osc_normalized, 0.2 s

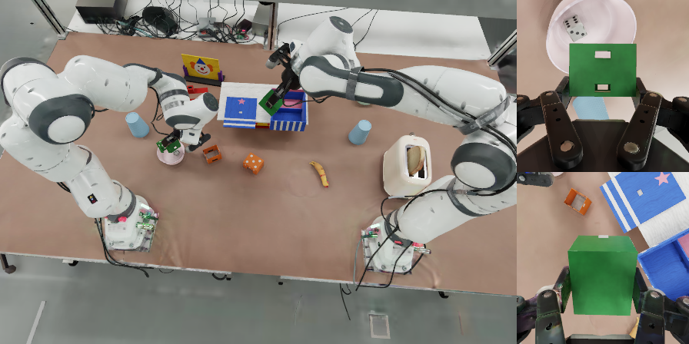R 350 -21 361, -2 43 -90, 87 -44 -23, 54. L 288 397 119, -2 60 -80, -81 46 37, 60. Camera -292 -4 1190, 40 2 -92, 8 -100 2

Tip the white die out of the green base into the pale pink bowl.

[0.000, 0.000, 0.000, 0.000, 0.000, 0.000, 0.67, -0.002, -0.004, 0.000, 0.002, -0.001, -0.005, 0.53]
